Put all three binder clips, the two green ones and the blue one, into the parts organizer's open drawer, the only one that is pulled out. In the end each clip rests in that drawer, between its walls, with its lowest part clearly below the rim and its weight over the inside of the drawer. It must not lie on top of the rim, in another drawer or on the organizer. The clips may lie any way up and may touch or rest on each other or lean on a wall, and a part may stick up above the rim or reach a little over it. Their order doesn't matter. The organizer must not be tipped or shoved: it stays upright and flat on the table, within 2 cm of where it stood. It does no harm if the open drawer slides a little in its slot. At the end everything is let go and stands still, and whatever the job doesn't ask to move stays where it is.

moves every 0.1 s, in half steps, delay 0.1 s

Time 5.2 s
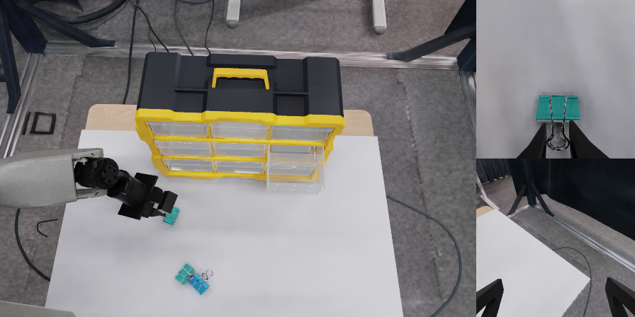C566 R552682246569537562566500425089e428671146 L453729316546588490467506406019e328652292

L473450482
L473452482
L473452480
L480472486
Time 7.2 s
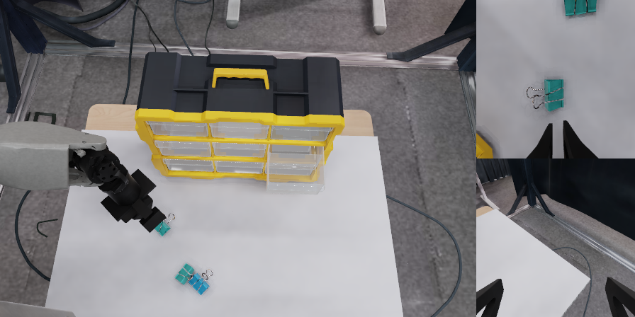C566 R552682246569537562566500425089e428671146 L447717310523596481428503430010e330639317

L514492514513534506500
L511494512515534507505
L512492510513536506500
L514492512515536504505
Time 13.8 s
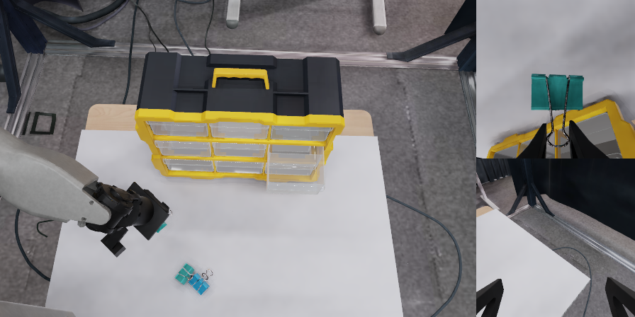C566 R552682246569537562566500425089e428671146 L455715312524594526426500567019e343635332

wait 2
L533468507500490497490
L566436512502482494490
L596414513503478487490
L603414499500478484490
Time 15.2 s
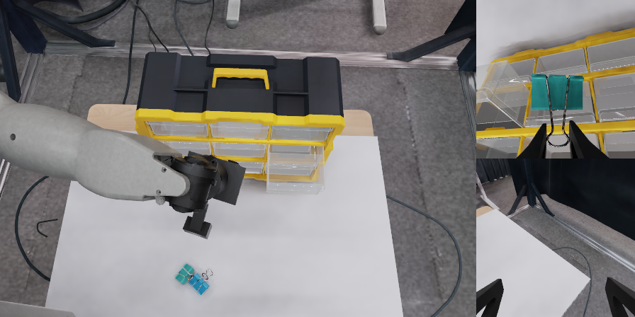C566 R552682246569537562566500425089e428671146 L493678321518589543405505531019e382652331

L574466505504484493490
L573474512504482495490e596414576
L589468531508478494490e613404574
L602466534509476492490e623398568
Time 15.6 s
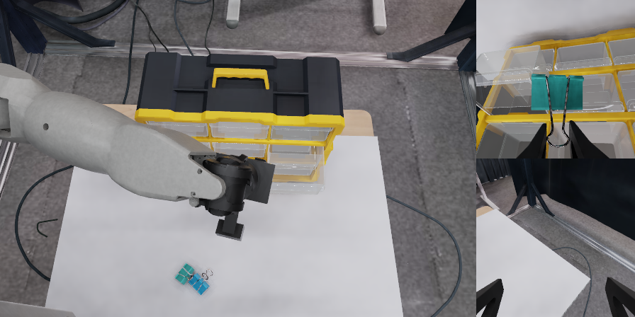C566 R552682246569537562566500425089e428671146 L504675319518588544403508524019e397647337

L616470533509474492490e633404553
L620474531509472492490e636414537
L621476527509474492490e634426522
L604476523508480494490e613436515
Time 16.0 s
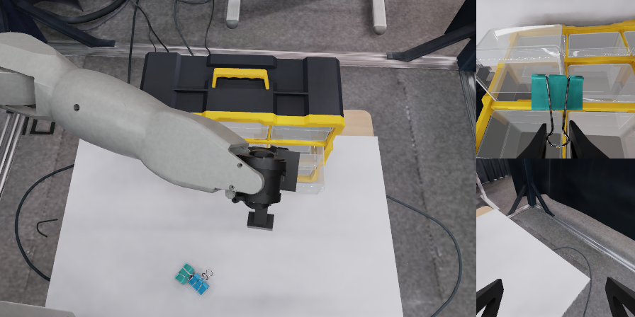C566 R552682246569537562566500425089e428671146 L514673324514586549401508514019e410637343

L589480518506484492490e593448508
L569486511505488494490e568460503
L546492505504494495490
L528500501501496498490
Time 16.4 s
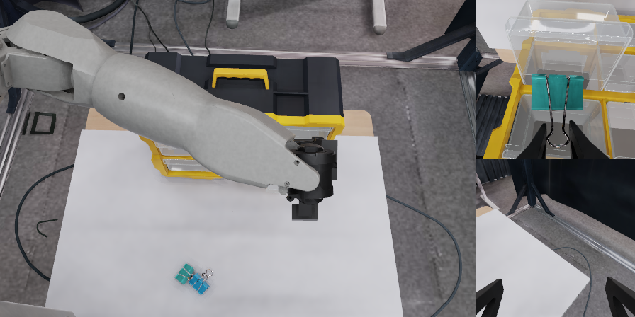C566 R552682246569537562566500425089e428671146 L529670328511584553401511504019e424629345

L518508497500496500490
L514506496e522468511
L511508493e518460516
L513502503
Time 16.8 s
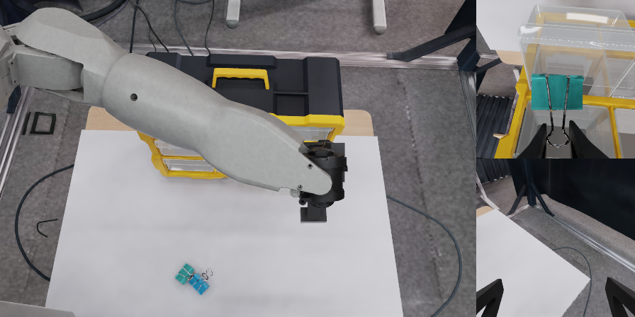C566 R552682246569537562566500425089e428671146 L530674326509584553400509503019e428627345

L518496510502498494490
L510510503e513478506
L508510496e513478506
L506500500
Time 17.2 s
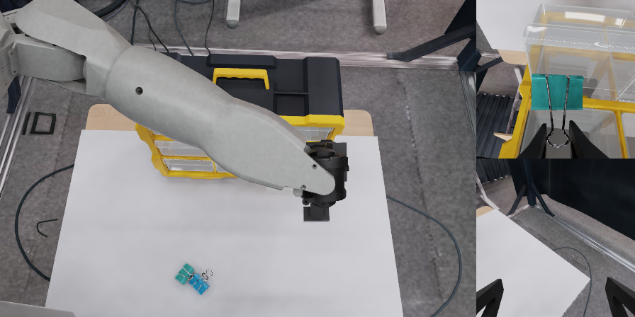C566 R552682246569537562566500425089e428671146 L532675327510584553401510502019e430622346

L513488500
L508492499
L505498497
L505500497
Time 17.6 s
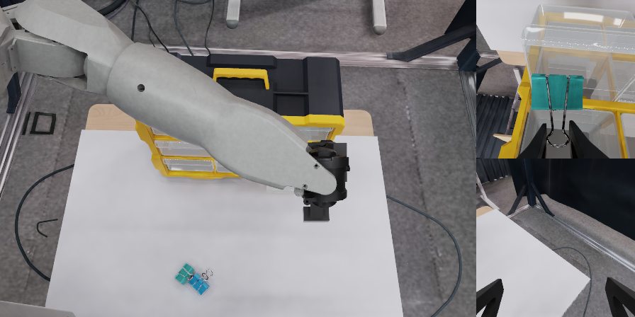C566 R552682246569537562566500425089e428671146 L532675328510584553401510502019e430621347

L503500497
hold
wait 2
L500514506496498486506
L501528508491496471500
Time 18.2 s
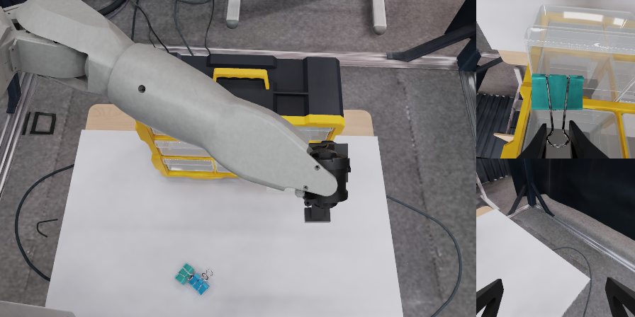C566 R552682246569537562566500425089e428671146 L534674327512584553401514502019e430622347

L489544507490496481500
L474558506494496498500e469518503
L486552501493500499500e483512499
L497544500488502498500
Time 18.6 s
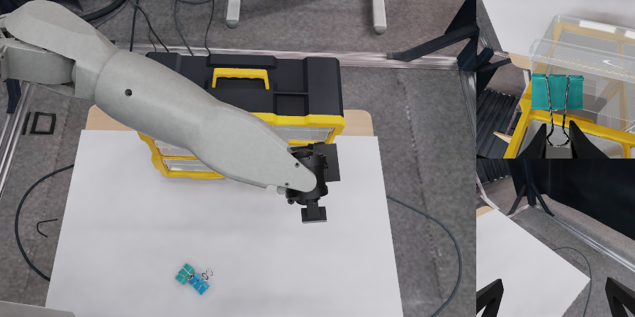C566 R552682246569537562566500425089e428671146 L533682328522584549403526499019e423626347

L499538507488502498500
L499536507491502498500
L498532506493502499500
L497518503
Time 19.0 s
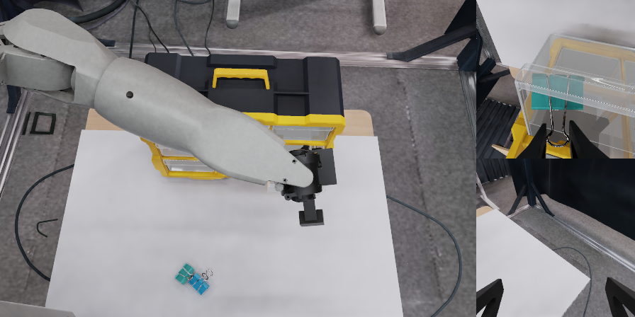C566 R552682246569537562566500425089e428671146 L534689328524587543404527499019e421629346

L498514506496502502500
L498516506494502500500
L498516506
L498518506496500499500
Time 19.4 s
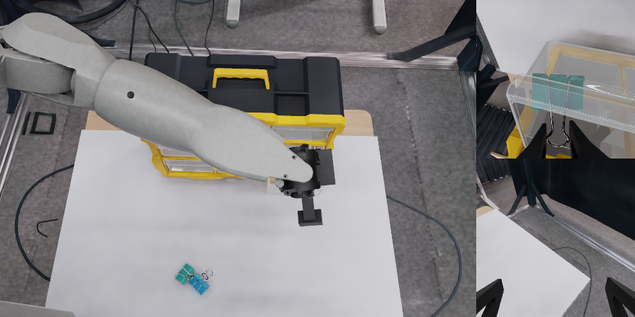C566 R552682246569537562566500425089e428671146 L534691328525588540404527500019e420631345

L497518503494502500500
L496516505
L496510505497500500514
L497504503497500500509
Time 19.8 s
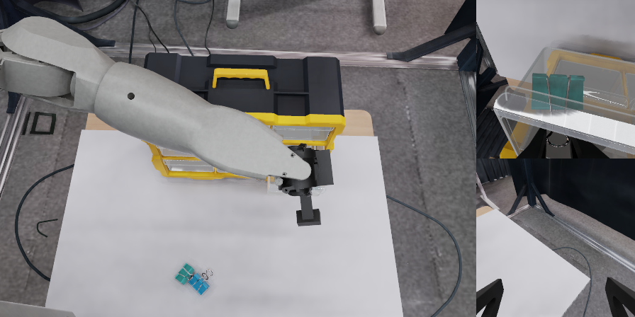C566 R552682246569537562566500425089e428671146 L534694328526589538404528500021e419632345

L496502505499500502505
L495504503
L495504503
L495504503
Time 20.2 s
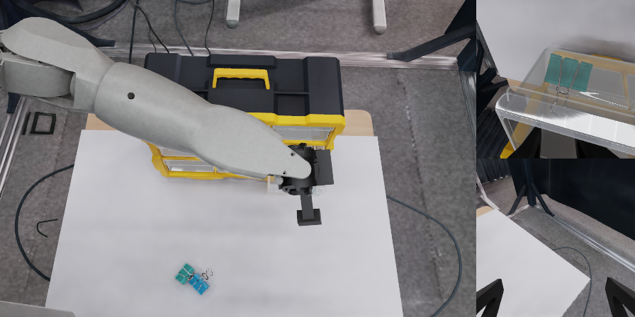C566 R552682246569537562566500425089e428671146 L534694328526589537404528500029e419632345

L495504503
L497502503
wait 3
L500470497
L500442494
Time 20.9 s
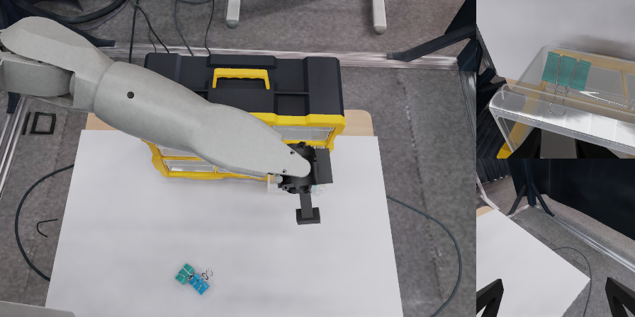C566 R552682246569537562566500425089e428671146 L534694329525590537404527500029e419631345

L490432487496504499500
L487432481494508498500
L462462468490514502500
L447486458488518505500
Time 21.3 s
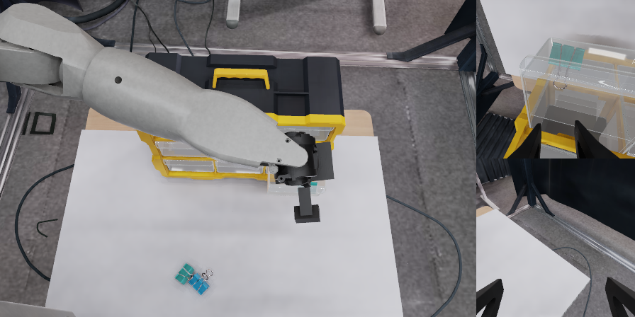C566 R552682246569537562566500425089e428671146 L531683325526591532404527502029e416628348

L447498460488516505500
L447502460488516508500
L447500455486518507500
L452496457488518505500
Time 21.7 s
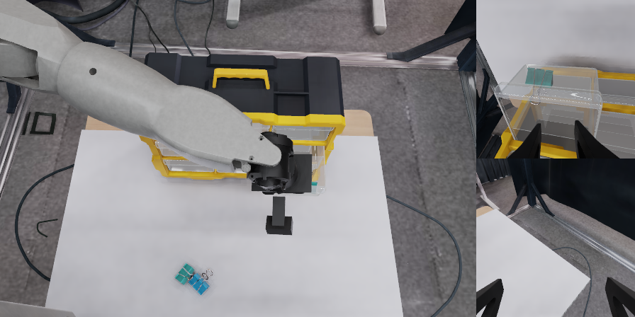C566 R552682246569537562566500425089e428671146 L521683317525595521403523512029e409627350

L448506459488518508500
L447514455487520510500
L454514461488516508500
L457522461489518509500
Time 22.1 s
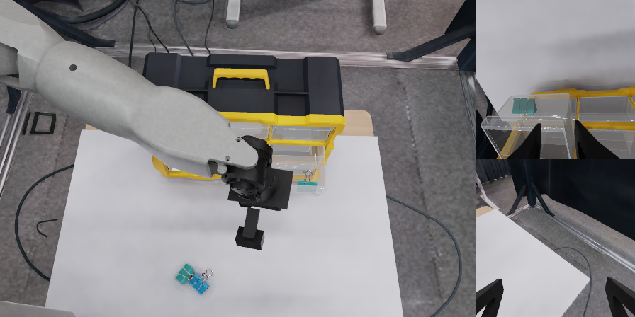C566 R552682246569537562566500425089e428671146 L511684308521597509404518523029e403627351

L454530458488520511500
L460528461489518509500
L460534464489518509500
L461540462489520509500
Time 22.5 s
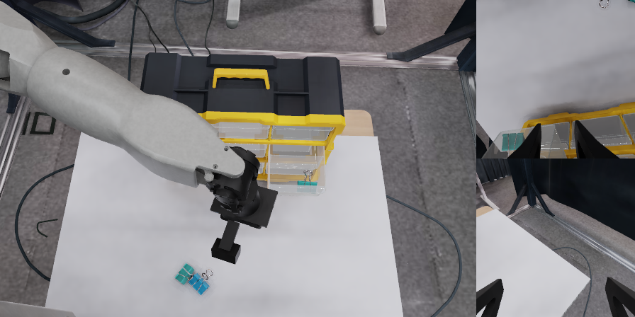C566 R552682246569537562566500425089e428671146 L503689300514599499407514535029e399628351

L463538466491516511500
L462540465491516511500
L463542463490520512500e492524485
L468540467491518511500e494524485
